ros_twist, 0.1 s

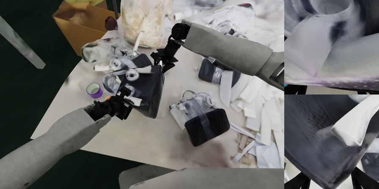R 596 -171 240, -14 43 -89, 94 35 2, 57. L 465 52 174, 36 -43 -83, -77 -63 -1, 67. Base. Head -15 63. Camera 175 42 840, 44 -12 -89, -27 -96 0

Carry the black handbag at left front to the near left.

right_twist: {linear: {x: -0.128, y: 0.131, z: -0.003}, angular: {x: 0.00, y: -0.02, z: -0.19}}
right_gripper: {position: 0.056}
left_twist: {linear: {x: -0.086, y: 0.158, z: 0.008}, angular: {x: -0.01, y: -0.03, z: -0.20}}
left_gripper: {position: 0.068}
cmd_vel: {linear: {x: 0.000, y: 0.000}, angular: {z: 0.00}}
head: {pan: 0.00, tilt: 0.00}
